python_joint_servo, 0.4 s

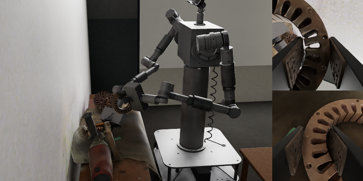R joints 143 -115 -110 -39 28 35 -11, 524 140 17, 44 54 -72, 76 -65 -1, 31. L joints 96 118 -95 -117 -62 54 -47, 431 220 296, 62 -77 -16, 34 8 94, 29. Camera 508 1774 888, -10 -93 -34, -99 10 0
right.servo_j([2.488, -2.012, -1.918, -0.679, 0.483, 0.606, -0.193])
right.gripper.move(0.031)
left.servo_j([1.677, 2.054, -1.653, -2.050, -1.086, 0.946, -0.812])
left.gripper.move(0.029)

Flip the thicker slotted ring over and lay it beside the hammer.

right.servo_j([2.479, -2.012, -1.921, -0.677, 0.482, 0.596, -0.202])
right.gripper.move(0.000)
left.gripper.move(0.000)
